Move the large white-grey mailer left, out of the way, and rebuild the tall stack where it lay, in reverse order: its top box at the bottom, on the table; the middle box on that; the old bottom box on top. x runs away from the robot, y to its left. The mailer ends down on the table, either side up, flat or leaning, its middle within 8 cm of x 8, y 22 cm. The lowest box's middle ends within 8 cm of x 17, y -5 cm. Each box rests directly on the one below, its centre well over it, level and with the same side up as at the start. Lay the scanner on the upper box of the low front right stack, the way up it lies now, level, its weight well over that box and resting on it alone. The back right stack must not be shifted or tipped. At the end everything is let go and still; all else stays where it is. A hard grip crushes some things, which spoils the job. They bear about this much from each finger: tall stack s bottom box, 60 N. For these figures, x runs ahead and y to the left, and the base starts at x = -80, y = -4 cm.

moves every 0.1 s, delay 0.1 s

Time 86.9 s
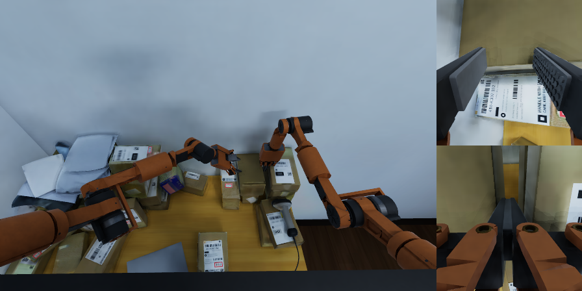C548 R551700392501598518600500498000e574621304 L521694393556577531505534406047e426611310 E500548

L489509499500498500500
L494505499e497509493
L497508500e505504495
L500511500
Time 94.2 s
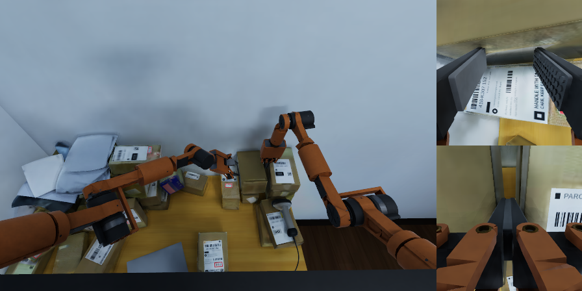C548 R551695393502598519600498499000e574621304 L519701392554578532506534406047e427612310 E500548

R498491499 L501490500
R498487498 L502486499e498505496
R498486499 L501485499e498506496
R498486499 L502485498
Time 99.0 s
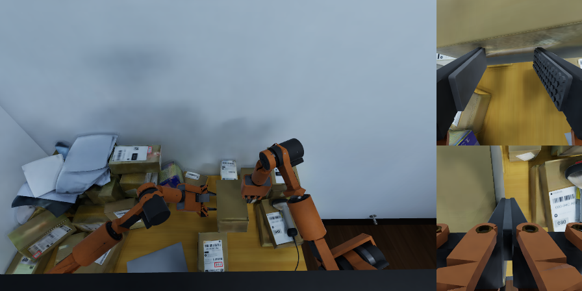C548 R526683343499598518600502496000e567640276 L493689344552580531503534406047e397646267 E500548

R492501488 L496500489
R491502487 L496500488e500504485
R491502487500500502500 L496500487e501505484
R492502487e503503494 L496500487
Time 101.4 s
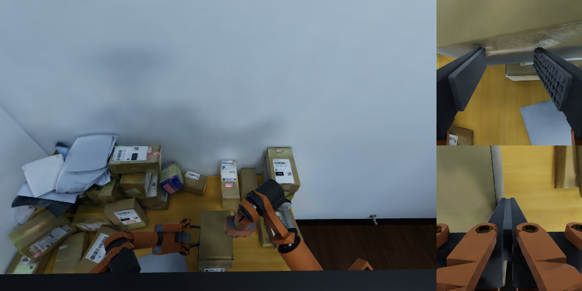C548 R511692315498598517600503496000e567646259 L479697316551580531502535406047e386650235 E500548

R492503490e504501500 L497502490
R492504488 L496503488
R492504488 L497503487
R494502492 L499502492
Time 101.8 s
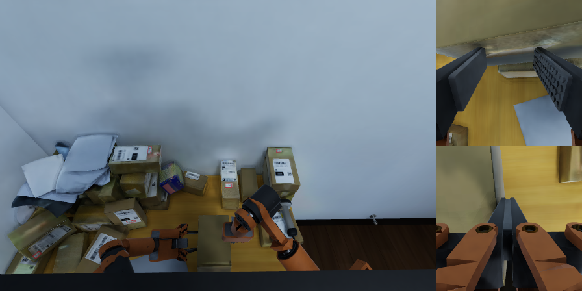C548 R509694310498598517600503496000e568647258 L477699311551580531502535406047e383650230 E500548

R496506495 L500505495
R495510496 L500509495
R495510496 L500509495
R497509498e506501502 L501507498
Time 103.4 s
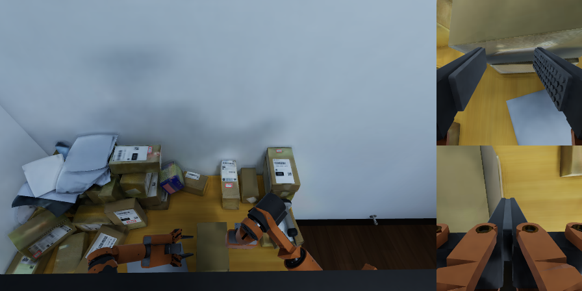C548 R511695307496598518600505496000e573648256 L473699308554579530505533406047e369645235 E500548

R502486500 L495486503
R502486500e504487505 L496486503e495483506
R502488500e504489505 L499488500e494484510
R502494500 L499493500
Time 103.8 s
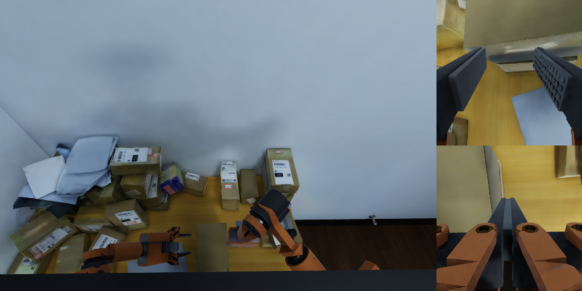C548 R513692308496598518600505496000e574648259 L472696310553579530503534406047e358638252 E500548

L499498502
hold
hold
R502500506501499499540 L500499503
R503501512502499498540 L500499505
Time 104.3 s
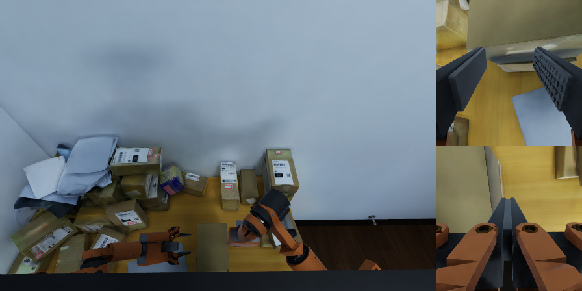C548 R515688308496598518600505499004e577644260 L474691308553579531505534406047e360633251 E500548

R503501512502500499540 L500499505e508506493
R504501512501499499530 L500499506500500501500e512509488
R505501512501499499517 L501500505
R504501513502500499508 L500499506
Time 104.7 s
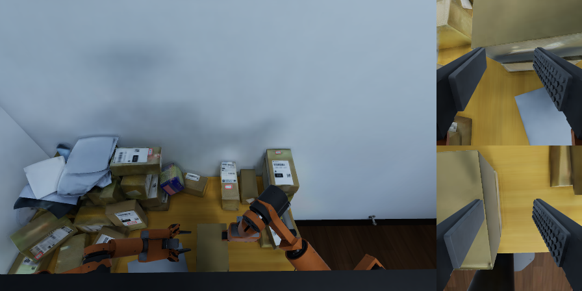C548 R517689312498598520600502500052e578643262 L474691311552579531505534406047e362635249 E500548

R504502513502499498500 L500499506e512508491
R504501514502499498500 L500499507499500501500e517511486
R502500509 L501499503
R503501508501500499500 L501498504
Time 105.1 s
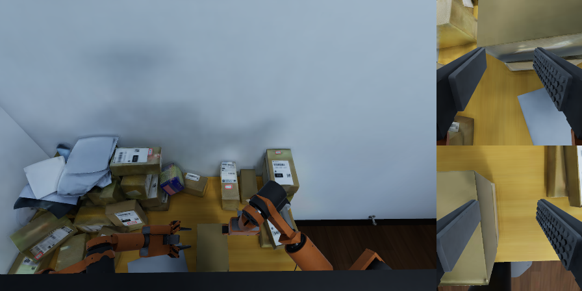C548 R516695322500597523600501498056e576648268 L472697318552580530502533406047e363643254 E500548

R504501512502499499500 L500499505
R504501513502499499500 L500499506e514507490
R505501513502499498500 L500499506500500501500e518509488
R505501514 L501499505
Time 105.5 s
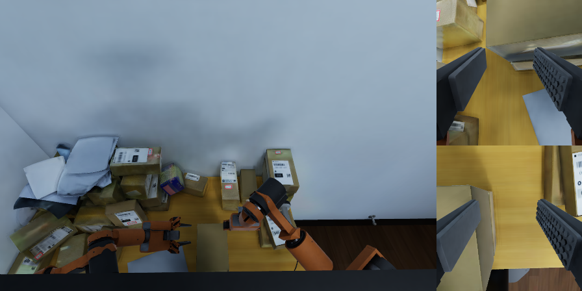C548 R518696326501597525600499499056e577648270 L472696321552580530502534406047e366645253 E500548

R504502514502499499500 L501499506
R504502513502499499500 L500499507
R505501513502500498500 L500499507500500501500e512504498
R504501513502500498500 L500499507e515506496
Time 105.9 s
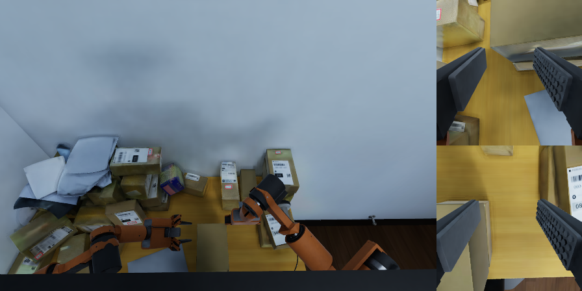C548 R520697332503596528600497500056e578647272 L472696323551581530502534406047e369646253 E500548

R504501514502499499500 L501499506
R504501514502499499500 L501499506500499501500
R504501513502499498500 L500499506
R504501513 L500499506
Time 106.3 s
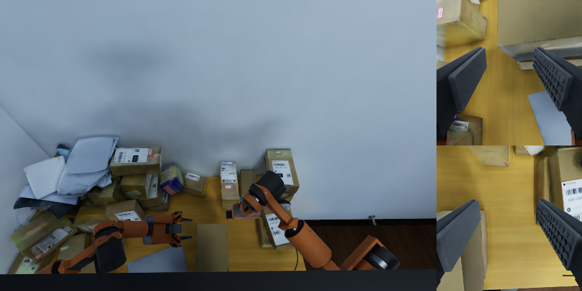C548 R521697337504595530600495501056e579646274 L472696325550581530502533406047e372647253 E500548

R505501514502499499500 L500499507
R503500509 L500499504e508502501
R503501508501500499500 L500499504499500501500e509503500
R504501512502500499500 L501499505
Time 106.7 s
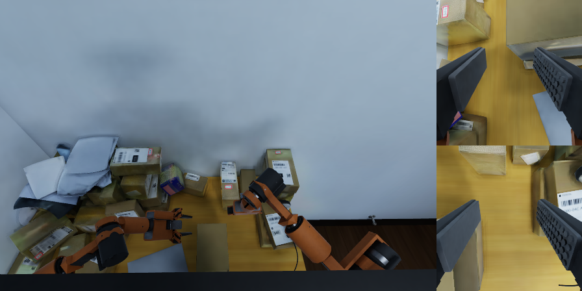C548 R523698342505594532600493502056e580646277 L472696328549581531502534406047e374647254 E500548

R504501514502499498500 L501498507
R504501513 L500499506
R504501513502499499500 L500499506
R505501513503499499500 L500499506500500501500
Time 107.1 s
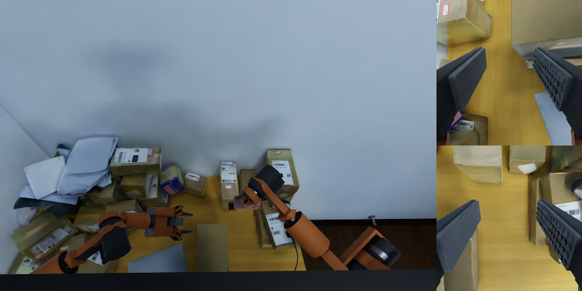C548 R524699348507593535600491503056e580644279 L472696331549582529502533406047e375647257 E500548

R505501513502499498500 L500499507
R503501509 L500499505
R502501509501500499500 L500499504e507501501
R504501512502500499500 L500499505500500501500e508501502
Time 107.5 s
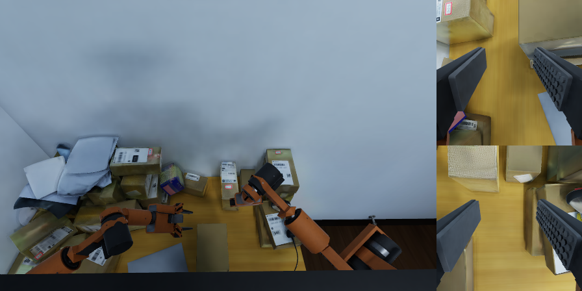C548 R526700353509592537599489504056e581644281 L472695333548582530502533406047e376647259 E500548

R504501513502499499500 L501499506
R504501513502499499500 L501499506
R504501513502499498500 L500499507
R504501513 L500499507499500501500
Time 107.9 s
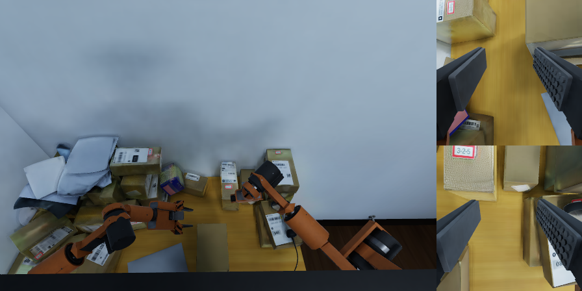C548 R528700358510591540599487505056e581643283 L472696336547583529501533406047e378647261 E500548

R504501514502500499500 L500499506
R503500509e498500499 L500499504
R503500508501499499500 L500499504
R504502511502499499500 L500499506
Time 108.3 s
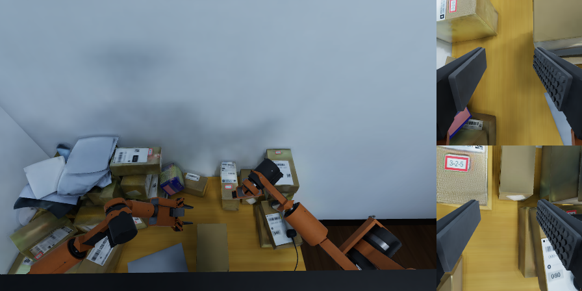C548 R529701363511590542599485505056e581642284 L472695338547584529501532405047e379647263 E500548

R504502513502499498500 L500499506500500501500
R504501513 L500499506
R504500514502499499500 L501499507
R504501514503499499500 L500499506
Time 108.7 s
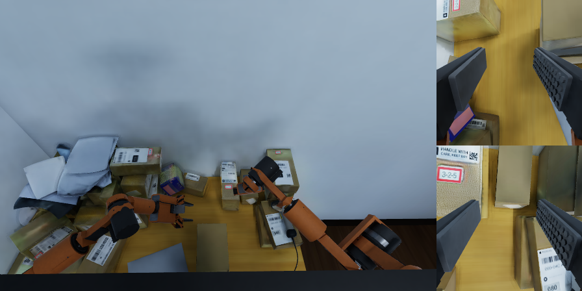C548 R531702369512589545598483506056e581641286 L472695341546584529501532405047e379646266 E500548

R504501513502499498500 L500499506500500501500
R503500508 L500499504
R503500509 L500498505
R504501512502500499500 L500499506
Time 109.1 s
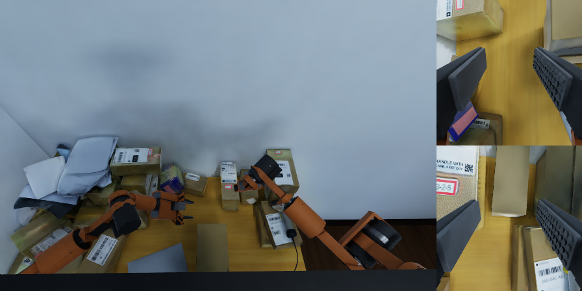C548 R532702374514587547598481507056e582640288 L472695343545584529501532405047e380646268 E500548

R504501513503499498500 L500499506500500501500
R504502513 L501499506
R504501513501500499500 L501499506
R503500511502500499500 L500499506
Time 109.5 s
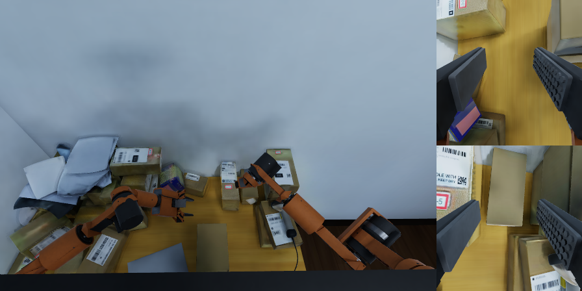C548 R534703378515586549598479507056e582639289 L472695345544585529500532405047e381645270 E500548

R503500510 L500499505499500501500
R503500509501499499500 L500499504
R502500506 L500499503
R501500506501500499500 L500499503
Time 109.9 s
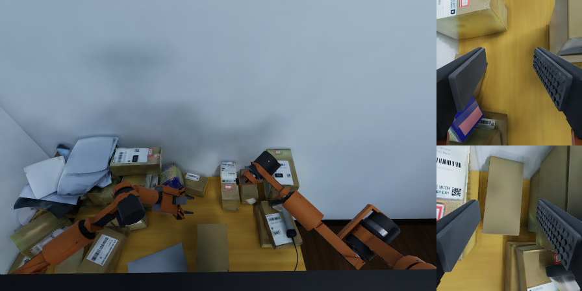C548 R535704383516585551597478507056e582638291 L472695347544585528500531405047e382645273 E500548

R502500507 L500499503
R502500506501499499500 L500499503
R501500506 L501499503
R502500505 L500499503
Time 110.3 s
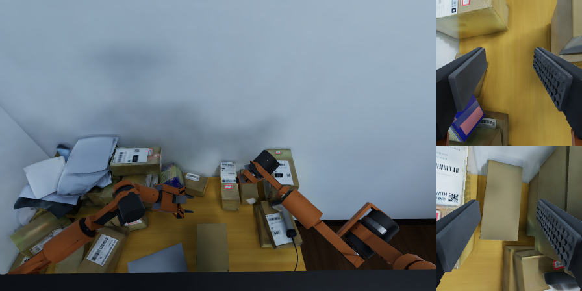C548 R536704386516584552597477507056e581637292 L472695349544586528500531405047e382644274 E500548

R502500505501500500500 L500499502
R501500505 L500499502
R501500505501500499500 L500499502
R501500504 L500499502
